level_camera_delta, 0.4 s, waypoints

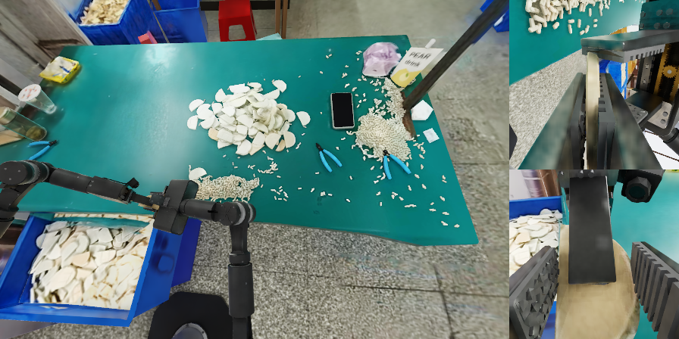R -360 576 157, -91 34 21, 22 -1 97, 41. L -374 582 158, 87 45 -20, 43 -89 -12, 5. Camera 686, -8 91 40, 100 8 0

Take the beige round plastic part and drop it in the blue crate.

R500499500499501501517 L498502501501501500495
